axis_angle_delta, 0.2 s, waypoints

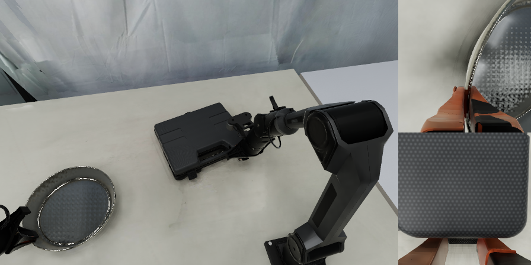R 322 -266 25, 25 6 -97, 24 -97 0, 27. L 180 342 57, 25 -38 -89, 52 -72 46, 5. Camera -92 -15 717, 60 -15 -78, -21 -98 2

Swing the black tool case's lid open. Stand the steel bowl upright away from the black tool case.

right position: -2.9 -0.9 -0.1; rotation: 0.06 0.12 -0.99 5.8; gripper: 2.3
left position: -0.4 3.4 0.2; rotation: 0.23 -0.76 0.61 0.8; gripper: 0.0
